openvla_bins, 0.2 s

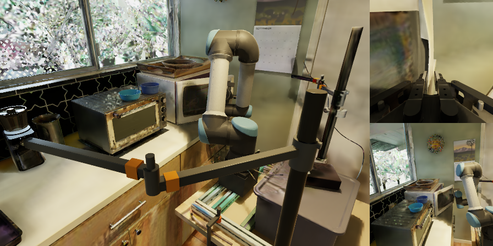R 313 -181 1520, 41 0 91, 90 18 -41, 14. Camera 642, 0 -91 -42

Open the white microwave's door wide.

130 131 122 128 133 130 43
